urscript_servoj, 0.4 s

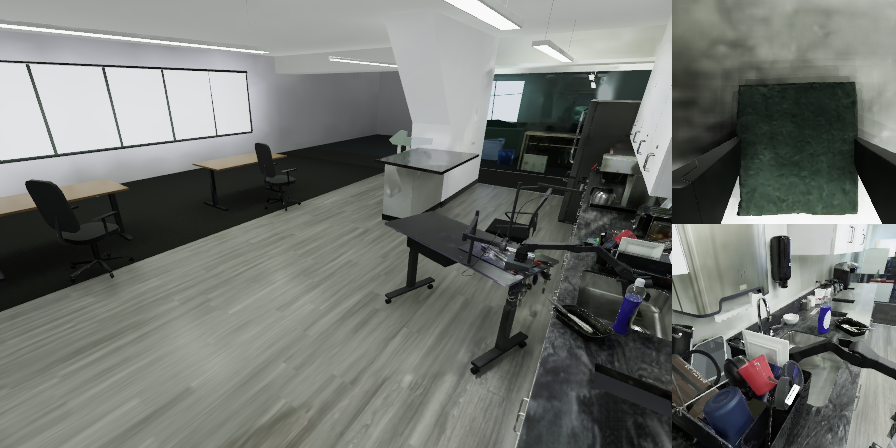R joints 0 165 131 -35 0 -2, 598 3 15, 36 1 -93, 4 -100 1, 65. Camera 208 -2235 1180, -56 73 -38, 79 61 0
servoj([0.0031, 2.8793, 2.2909, -0.6111, -0.0056, -0.0354])
rq_move(63)

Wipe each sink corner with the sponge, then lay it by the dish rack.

servoj([-0.0047, 2.8561, 2.2849, -0.6325, -0.0070, -0.0428])
rq_move(77)
